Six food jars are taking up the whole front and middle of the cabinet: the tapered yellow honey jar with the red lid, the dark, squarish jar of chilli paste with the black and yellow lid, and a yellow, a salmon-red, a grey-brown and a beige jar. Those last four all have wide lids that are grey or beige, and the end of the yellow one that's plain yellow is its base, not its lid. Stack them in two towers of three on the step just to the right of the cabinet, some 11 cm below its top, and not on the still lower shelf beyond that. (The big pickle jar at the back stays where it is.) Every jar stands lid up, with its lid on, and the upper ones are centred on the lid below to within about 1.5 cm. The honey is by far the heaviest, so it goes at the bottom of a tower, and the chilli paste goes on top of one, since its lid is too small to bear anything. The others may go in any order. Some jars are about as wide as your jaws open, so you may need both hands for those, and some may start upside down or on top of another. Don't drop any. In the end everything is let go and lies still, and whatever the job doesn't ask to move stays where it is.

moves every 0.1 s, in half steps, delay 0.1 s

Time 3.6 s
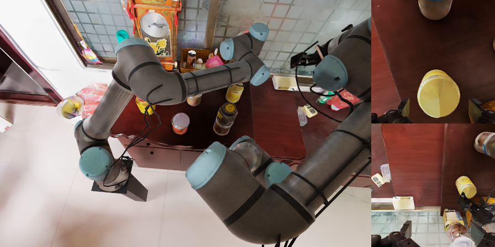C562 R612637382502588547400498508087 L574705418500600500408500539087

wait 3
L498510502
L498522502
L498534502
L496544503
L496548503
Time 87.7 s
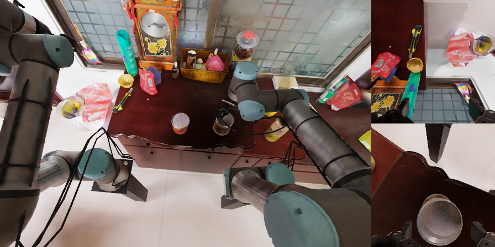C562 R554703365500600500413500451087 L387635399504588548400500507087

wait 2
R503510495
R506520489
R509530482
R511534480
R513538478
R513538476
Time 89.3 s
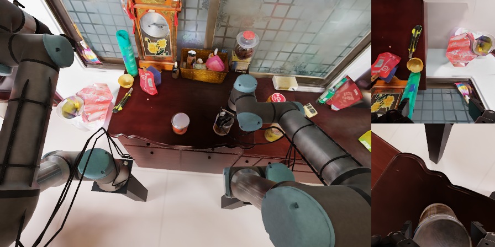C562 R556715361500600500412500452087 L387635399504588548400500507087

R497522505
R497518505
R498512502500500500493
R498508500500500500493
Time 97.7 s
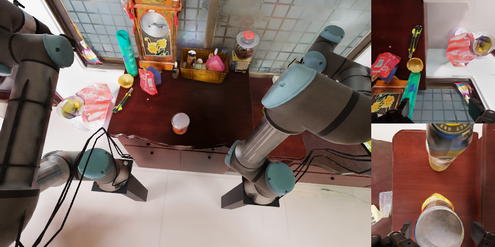C562 R638697407500600501400500507087 L387635399504588548400500507087

R500464498
R500482500
R500492500
R500496500
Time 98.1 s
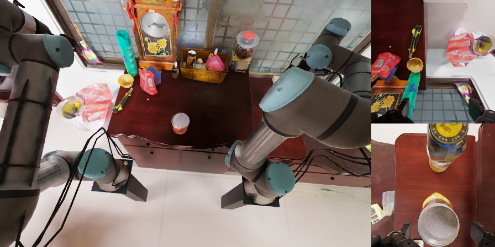C562 R638691407500600501400500507087 L387635399504588548400500507087

hold
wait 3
R492502503500498500500
R464506514500492500500
R421512526500484500500
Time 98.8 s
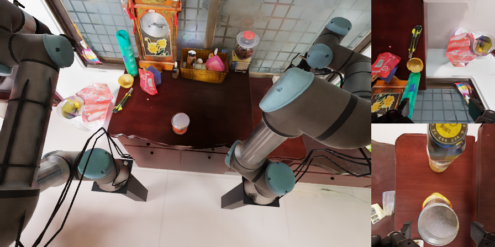C562 R637690407500600501400500507087 L387635399504588548400500507087

R366518538500472500500
R309526545498460500500
R254534543498448500500
R294530531498458500500
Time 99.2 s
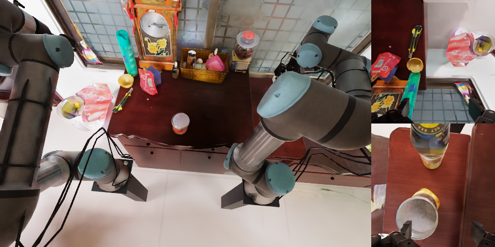C562 R624691411500600501400500497087 L387635399504588548400500507087

R260534518498450500500
R229536498498444500500
R278530493500454500500
R239536471500446500500
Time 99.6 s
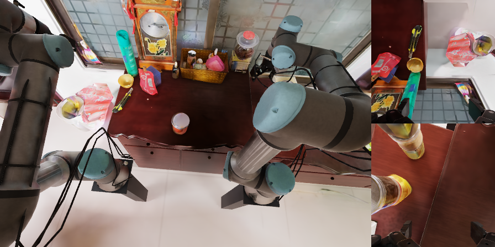C562 R595695414500600501403500476087 L387635399504588548400500507087

R212538444500440500500
R266532448498450500500
R239536420498444498500
R310528434498458498500
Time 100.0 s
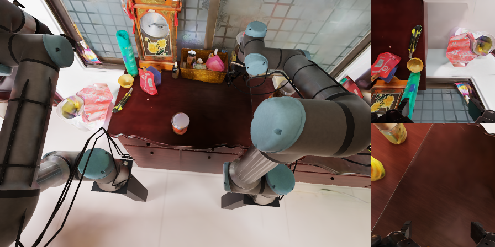C562 R561699409500600501412500453087 L387635399504588548400500507087

R283532403500450498500
R267536373500444500500
R310530391500454500500
R300532366498450500500
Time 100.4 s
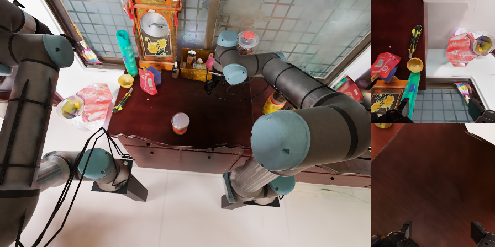C562 R538702400500600500421500438087 L387635399504588548400500507087

R305532349498450500500
R309534335498448500500
R327532332500450498500
R358528350500456498500
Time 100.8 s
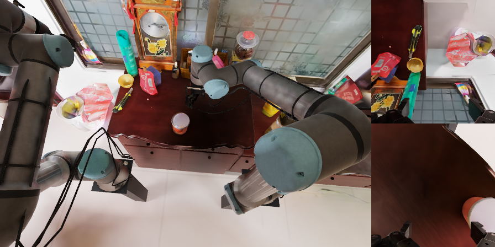C562 R514705383500600500436500423087 L387635399504588548400500507087

R397522382500466498500
R435516421500478500500
R465512453500488500500
R482508474500494500500
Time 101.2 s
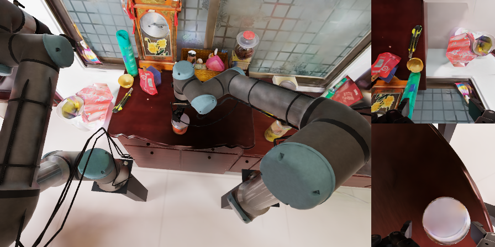C562 R500708368500600500448500414087 L387635399504588548400500507087

R492506487
R495504493
R497504496
R499504496
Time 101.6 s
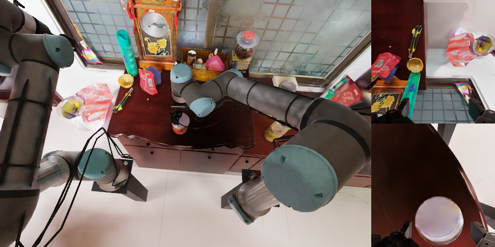C562 R499708366500600500450500414087 L387635399504588548400500507087

hold
hold
hold
hold
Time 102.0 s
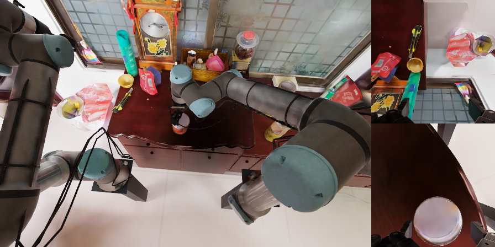C562 R499709365500600500450500413087 L387635399504588548400500507087

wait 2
R508508499
R516516496
R521524491
R527530490
R528532488
R528532488
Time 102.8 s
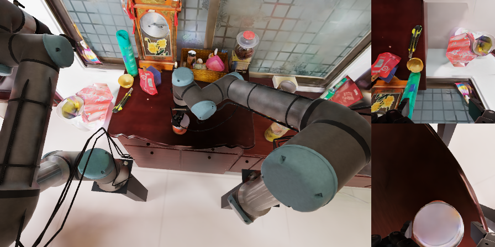C562 R501712364500600500450500413087 L387635399504588548400500507087

R530534487
R523526490
R514528496
R504532499
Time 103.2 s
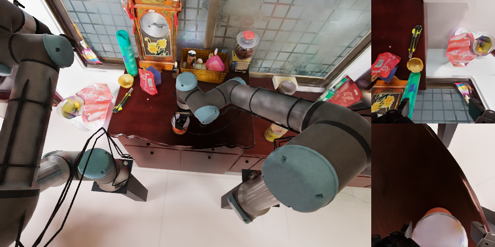C562 R504716363500600500450500413087 L387635399504588548400500507087

R497538505
R493544505
R493540505
R493534505
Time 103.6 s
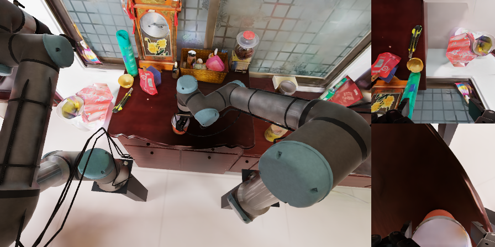C562 R504721363500600500450500413087 L387635399504588548400500507087

R494526503
R496518503
R498512500500500500494
R498506500500500500494
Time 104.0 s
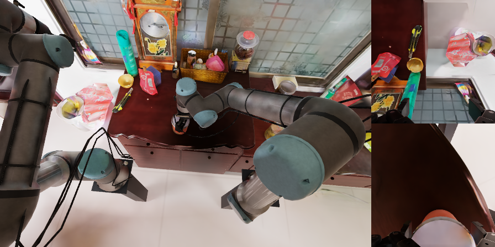C562 R503723364500600500450500413087 L387635399504588548400500507087

R498502500500500500488
R498500500500500500488
R500498500500500500460
R500498498500500500460
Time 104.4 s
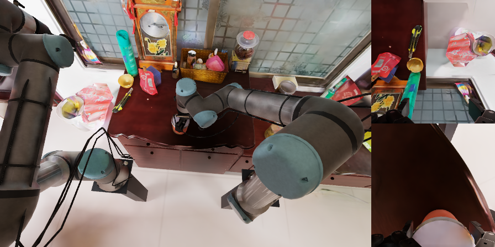C562 R503724364500600500450500414083 L387635399504588548400500507087

R500488498500500500460
R500476498
R500428500
R498382502
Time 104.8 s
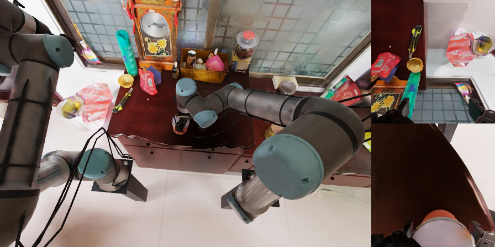C562 R504723363500600500450500414083 L387635399504588548400500507087

R498342502
R498318500
R500352500
R500346500
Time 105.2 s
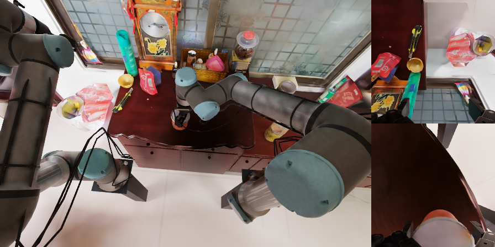C562 R503705364500600500450500414083 L387635399504588548400500507087

R500340498
R500364500
R500390500
R500428498
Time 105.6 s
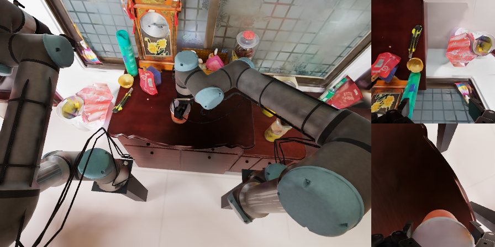C562 R503690364500600500450500414083 L387635399504588548400500507087

R500456498
R500476500
R500486500
R500490500
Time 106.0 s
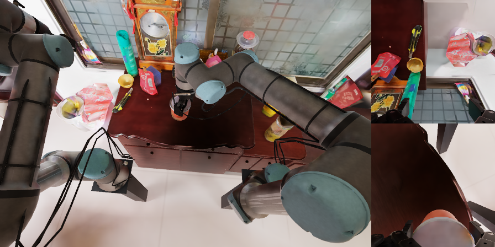C562 R503684364500600500450500414083 L387635399504588548400500507087

R500492500
R500494500
hold
hold
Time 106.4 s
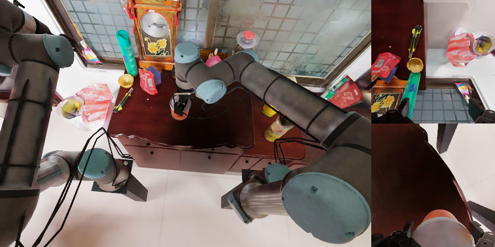C562 R503683363500600500450500414083 L387635399504588548400500507087

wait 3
R505502507
R521502529500508500490
R548502562500516500490
R584502599500528500490
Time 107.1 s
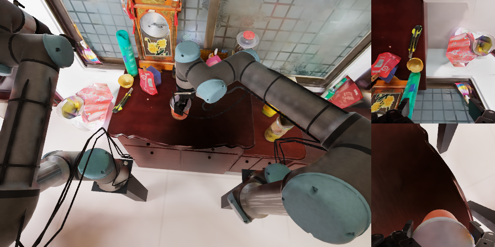C562 R505682365500600500449500414083 L387635399504588548400500507087

R624504635500540500490
R668504663498552500490
R713506680498562500490
R677504641498550500490
